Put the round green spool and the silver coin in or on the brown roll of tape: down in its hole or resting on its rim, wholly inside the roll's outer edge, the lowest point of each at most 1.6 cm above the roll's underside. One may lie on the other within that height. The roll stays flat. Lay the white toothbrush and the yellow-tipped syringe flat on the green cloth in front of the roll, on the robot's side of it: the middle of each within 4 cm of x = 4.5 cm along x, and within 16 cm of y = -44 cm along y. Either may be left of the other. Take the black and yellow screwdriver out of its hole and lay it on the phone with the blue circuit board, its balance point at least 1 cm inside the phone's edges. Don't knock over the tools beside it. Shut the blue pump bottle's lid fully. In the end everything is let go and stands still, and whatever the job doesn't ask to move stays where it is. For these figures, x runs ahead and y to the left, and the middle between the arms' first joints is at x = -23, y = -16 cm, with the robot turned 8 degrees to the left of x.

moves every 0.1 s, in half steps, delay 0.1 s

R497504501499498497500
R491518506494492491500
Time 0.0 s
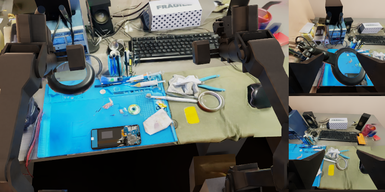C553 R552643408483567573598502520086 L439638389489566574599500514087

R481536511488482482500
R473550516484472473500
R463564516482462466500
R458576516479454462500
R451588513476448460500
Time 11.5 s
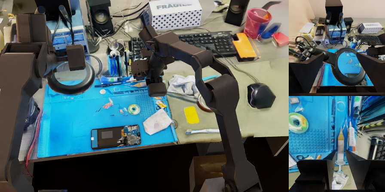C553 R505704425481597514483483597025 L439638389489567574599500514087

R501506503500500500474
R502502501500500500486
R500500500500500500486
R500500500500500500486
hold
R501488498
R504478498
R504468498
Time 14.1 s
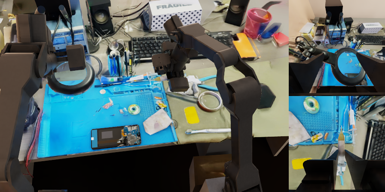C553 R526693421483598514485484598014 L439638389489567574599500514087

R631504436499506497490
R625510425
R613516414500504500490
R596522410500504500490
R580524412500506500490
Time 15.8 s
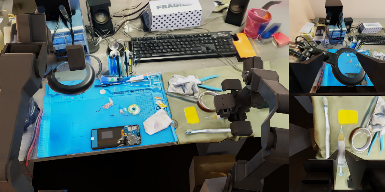C553 R570700385483597515493484598014 L439638389489567574599500514087

R500520500
R500516500
R500516500
R500518500
R498512499499500502514
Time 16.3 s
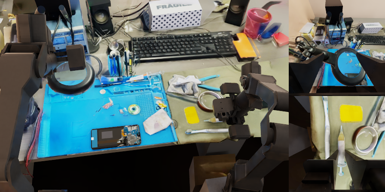C553 R570704385483597515493484598014 L439638389489567574599500514087

R500504500500500500512
R500500500500500500511
hold
R501488498
R502478497
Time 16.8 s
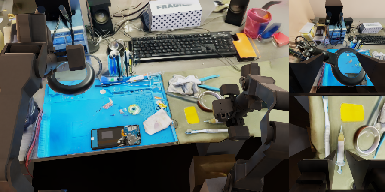C553 R569706385483597515493484598024 L439638389489567574599500514087

R502470497
R502470497
R502470497
R502470497
R502474497
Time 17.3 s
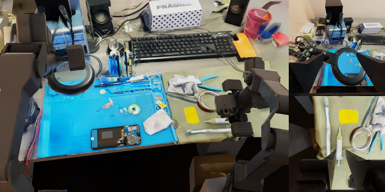C553 R570699384483597515493484598024 L439638389489567574599500514087

R501486498
R500496500
hold
hold
R494498506
R476492522496498502500
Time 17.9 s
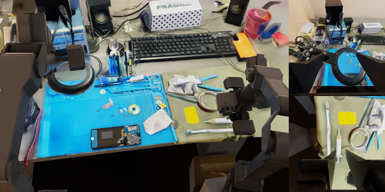C553 R570696384483597515493484598024 L439638389489567574599500514087

R447486544493498503500
R416482562491498503500
R384482569488496504500
R356484565486494503500
R331492551486496500500
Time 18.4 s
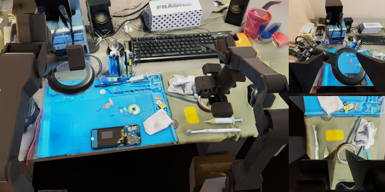C553 R551692397481598507490491599024 L439638389489567574599500514087

R315500533487496498500
R310508508487496498500
R321514487489496498500
R345516473492498497500
R383516470493498496500
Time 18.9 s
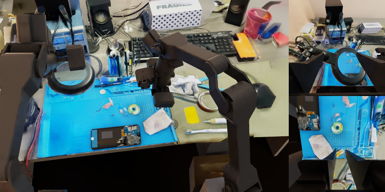C553 R506694401483599496486501599024 L439638389489567574599500514087

R432512479
R473504489
R494500498
hold
hold
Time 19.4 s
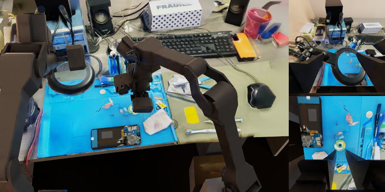C553 R494696397485599494485504599024 L439638389489567574599500514087

hold
hold
R500512500500500500533
R497524501500500500533
R496530499498500499519
R494530498
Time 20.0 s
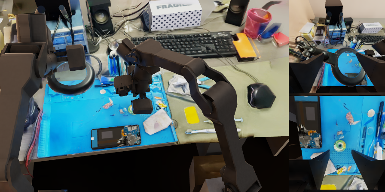C553 R494699398485599494486504599058 L439638389489567574599500514087

R495520497
R496516499
R496518499
R496520499
R497518498
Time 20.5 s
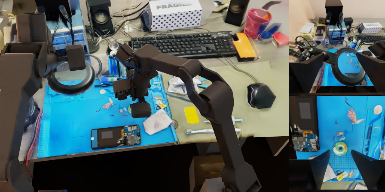C553 R493704397486599494486504599057 L439638389489567574599500514087

R496516499
R497516501
R497510501500500500460
R499506497500500500460
R500502500500500500460
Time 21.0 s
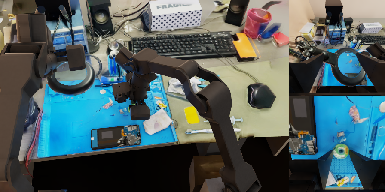C553 R492707397486599494486504599042 L439638389489567574599500514087

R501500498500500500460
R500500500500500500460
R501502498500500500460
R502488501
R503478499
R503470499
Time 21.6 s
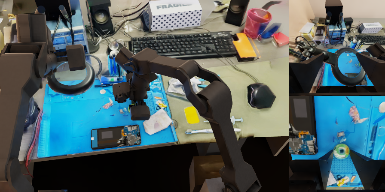C553 R492707397486599494486504599040 L439638389489567574599500514087

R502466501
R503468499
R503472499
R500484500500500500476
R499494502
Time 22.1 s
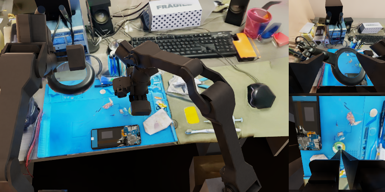C553 R493700397486599494486504599003 L439638389489567574599500514087

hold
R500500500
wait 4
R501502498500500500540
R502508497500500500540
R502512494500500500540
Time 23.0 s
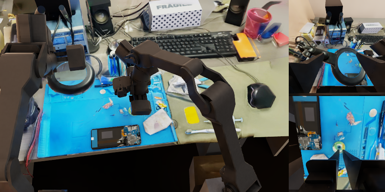C553 R493700397486599493486505599019 L439638389489567574599500514087

R501512496502500501527
R499510497502500501509
R498512499500500500505
R497510501
R497510501
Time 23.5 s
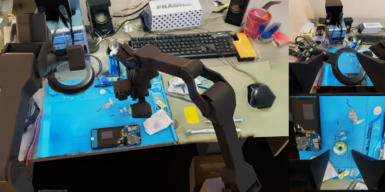C553 R493703396486599494486504599058 L439638389489567574599500514087

R498510499
R498508499
R498510499
R497510501
R498510499
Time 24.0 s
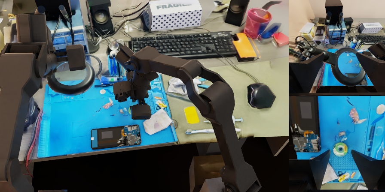C553 R493705396486599494486504599057 L439638389489567574599500514087

R498510499
R500508500
R498508499
R499510502
R497510501
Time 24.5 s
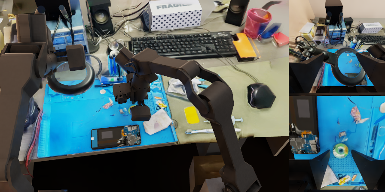C553 R492707396486599494486504599057 L439638389489567574599500514087

R500506500
hold
hold
hold
R499502497500498500460
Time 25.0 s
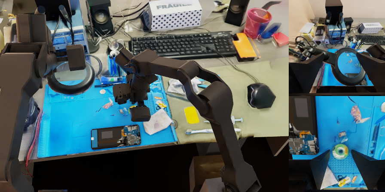C553 R492708396485599494486504599057 L439638389489567574599500514087

R499500497500498500460
R500500500500500500460
R500500500500500500460
R502500501500500500460
R500500500500500500460
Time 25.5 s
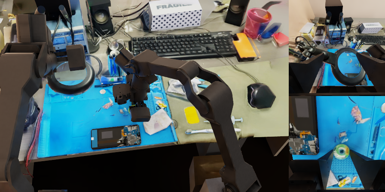C553 R492708396485599494486504599040 L439638389489567574599500514087

R502488501
R503476499
R502468501
R502466501
R502466501
R502470501
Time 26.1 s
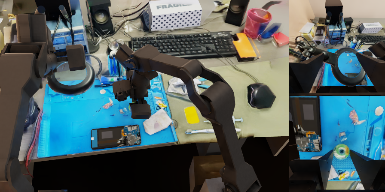C553 R493702396486599493486505599040 L439638389489567574599500514087

R501482503
R500492500
hold
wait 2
R510498507500506500490
R538498523500524500490
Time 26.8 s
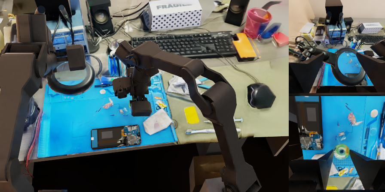C553 R493699396486599494486504599040 L439638389489567574599500514087

R578498542500546500490
R618498554500568500490
R646498552500582500490
R663500544500592500490
R670502529499596502490
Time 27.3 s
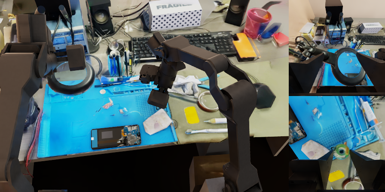C553 R518699406485599501537504593040 L439638389489567574599500514087

R669504514499596502490
R654506497501590503490
R629506487502576501490
R598506483502560501490
R558502488502536501490
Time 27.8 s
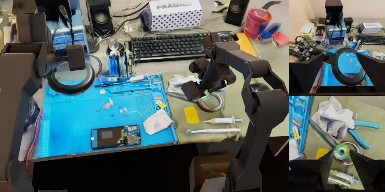C553 R554700408491599511591504542040 L439638389489567574599500514087

R522500496502514501490
hold
hold
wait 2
R500510500
R500524500
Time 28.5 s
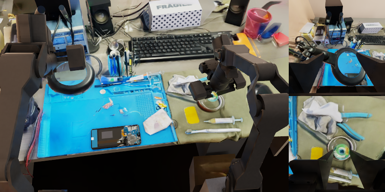C553 R559700407492599513595503532040 L439638389489567574599500514087

R499530502
R501526503
R500518500
R500518500
R500518500
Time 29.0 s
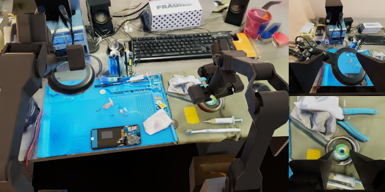C553 R559706407492599513595503532040 L439638389489567574599500514087

R500512500500500500514
R500506500499500502510
R500500500500500500510
hold
R498488499
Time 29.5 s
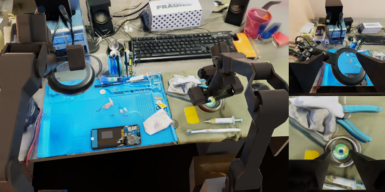C553 R559707407492599513595504532051 L439638389489567574599500514087

R500476500
R500470500
R502470501
R500470500
R500468500
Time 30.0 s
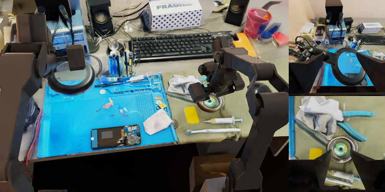C553 R559702407492599513595504532050 L439638389489567574599500514087

R501468498
R499472497
R500484500
R500494500
hold
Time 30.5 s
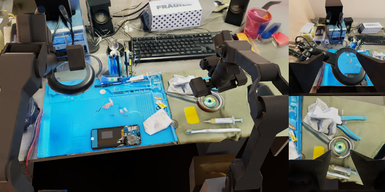C553 R559696407492599513595504532050 L439638389489567574599500514087

hold
R490500508
R457500529507492500500
R410502553517482504500
R364502568523476506500
R320500568528472509500
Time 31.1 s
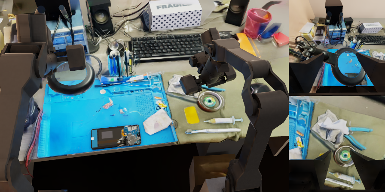C553 R547696414490597520592502540050 L439638389489567574599500514087

R285498556532468514500
R261498531531464518500
R256496501526464522500
R265496473522468524500
R296496456519472522500
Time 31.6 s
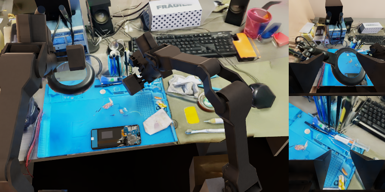C553 R492697420468587536576501565050 L439638389489567574599500514087

R345498452512478518500
R407498467507488512500
R466500487502496504500
R496500499
hold
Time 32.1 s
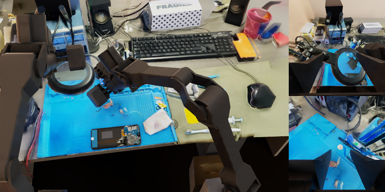C553 R466698413454580538567503574050 L439638389489567574599500514087

hold
hold
hold
R494510506500500500460
R489518509500500500460
R487526513500500500471
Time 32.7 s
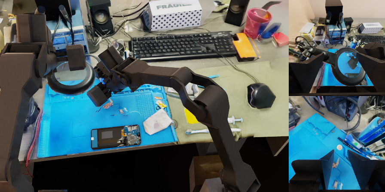C553 R465699413454580538567503574025 L439638389489567574599500514087

R485524512500500500492
R488522511500498500507
R491520511500500500505
R491518511500500500505
R490516508500500500505
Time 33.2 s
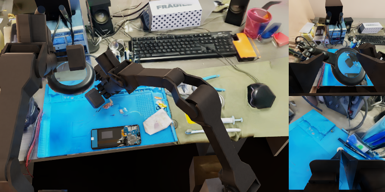C553 R462705416454580538567503575002 L439638389489567574599500514087

R491514506502500501505
R495510504500500500505
R497504501500500500505
R501504498500500500505
R499506494498500499505
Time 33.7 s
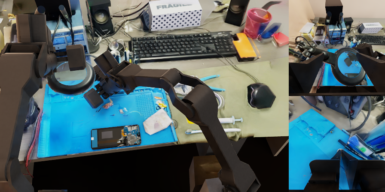C553 R461707417454580538567503575002 L439638389489567574599500514087

R494504491498500499505
R492504490498500499505
R491504489500500500505
R494502494500500500505
R499494494
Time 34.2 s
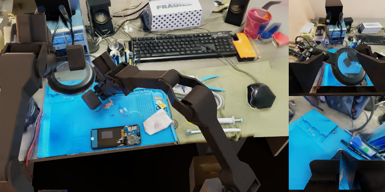C553 R459707416454580538567503575002 L439638389489567574599500514087

R501484498498500499505
R510482492500500500528
R513480487500500500528
R513488487500500500515
R506492494
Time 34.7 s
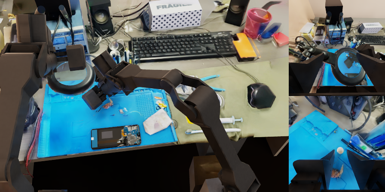C553 R461704414454580538567503575032 L439638389489567574599500514087

hold
hold
hold
R496506502
R494512506
R491518506
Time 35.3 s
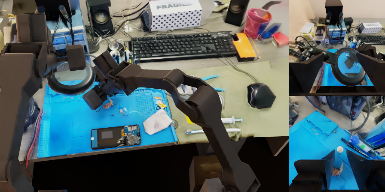C553 R461704414454580538567503575031 L439638389489567574599500514087

R490516508
R490514508
R492514509
R495510504
R497504501
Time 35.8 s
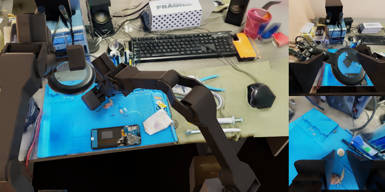C553 R459707415454580538567503575031 L439638389489567574599500514087

R500504500497500501469
R500504500497500501469
R502502501500502500482
R502504501500502500483
R501504498498500499483
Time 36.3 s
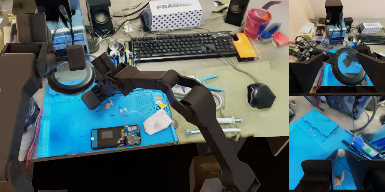C553 R459707416453580538567503574017 L439638389489567574599500514087

R501502498498500499483
R502490497
R504478493
R506470494
R505466496
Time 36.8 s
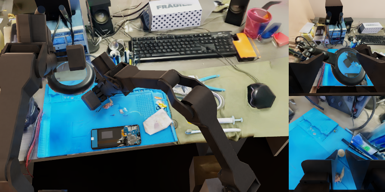C553 R460706415455581537567503574017 L439638389489567574599500514087

R505464496
R503464495
R505464496
R503472495
R499484497
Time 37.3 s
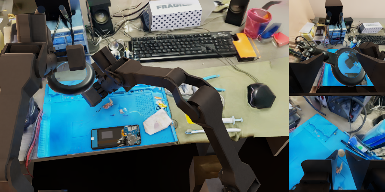C553 R461699413454581537567503574017 L439638389489567574599500514087

R499492502
R499494502
R497492501
R497494501
R497494501
R499496502
hold
R508498506
R537494517500506500490
R575490531500516500490
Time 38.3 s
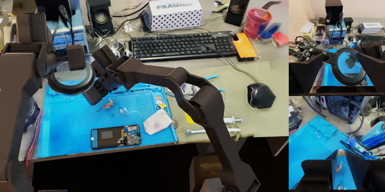C553 R463697414454580538568503574017 L439638389489567574599500514087

R613490539500524500490
R645490542500528500490
R670490537500532500490
R685492522500536500490
R694496504500540500490
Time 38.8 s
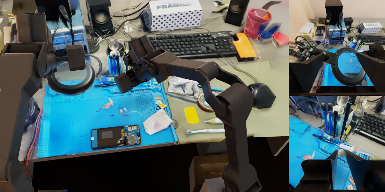C553 R495694423464580548583504556017 L439638389489567574599500514087

R695504486499540497490
R686510470499538497490
R670516454500536500490
R649520446500534500490
R624522443500532500490
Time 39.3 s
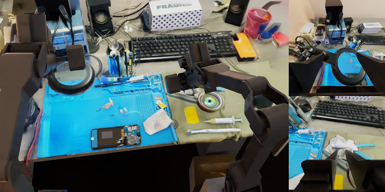C553 R540695417483580557597503525017 L439638389489567574599500514087

R596522446500526500490
R568518456500518500490
R541510474500512500490
R515504488
hold
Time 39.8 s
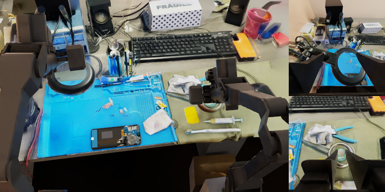C553 R558698407492580559600503509017 L439638389489567574599500514087

hold
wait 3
R502512501
R502522504
R499524502
R500520500
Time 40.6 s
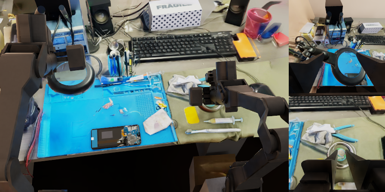C553 R559701407493580559600503508017 L439638389489567574599500514087

R500518500
R500518500
R498518499
R498512499500500500514
R500506500500500500513
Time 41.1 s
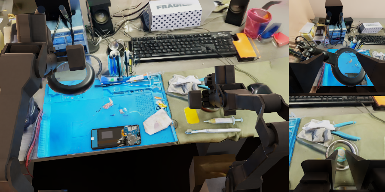C553 R559705407493580559600503508017 L439638389489567574599500514087

R500500500500500500513
hold
R500488500
R500476500
R500470500
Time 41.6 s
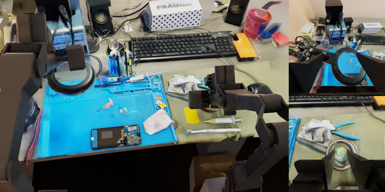C553 R559704407493580559600503508030 L439638389489567574599500514087

R500470500
R500470500
R498470499
R498472499
R500474500
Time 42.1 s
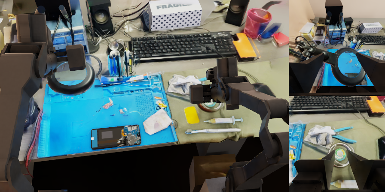C553 R559696407493580559600503508030 L439638389489567574599500514087

R500486500
R500496500
hold
hold
R493498507502496501500
R467492528507486504500
